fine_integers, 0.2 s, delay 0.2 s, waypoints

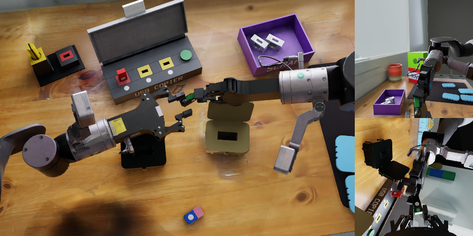R 411 -48 171, 9 95 -28, -9 29 95, 16. L 403 -7 147, 32 -95 3, -95 -32 0, 30. Camera 125 14 812, 36 -2 -93, -5 -100 0
41098,-4770,17130,-357,24219,17974,1562,40303,-670,14705,14187,-10200,14579,2981

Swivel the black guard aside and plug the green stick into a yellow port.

41096,-4734,17081,-417,24179,17998,0,40464,-795,14889,14154,-10267,14670,532
